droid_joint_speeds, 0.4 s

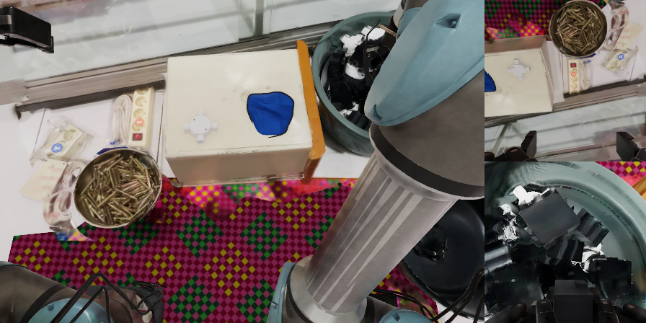R joints 69 -62 99 -126 -90 -25, 618 -348 238, -1 0 -100, -7 100 0, 40. L joints 71 -126 113 -103 -81 -16, 378 305 600, 46 1 -89, 0 100 1, 88. Camera 75 -11 949, 37 2 -93, 3 -100 -1

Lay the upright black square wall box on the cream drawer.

[0.03, -0.08, -0.04, 0.12, 0.00, 0.03, 1.00, 0.00, 0.00, 0.00, 0.00, 0.00, 0.00, 0.00]
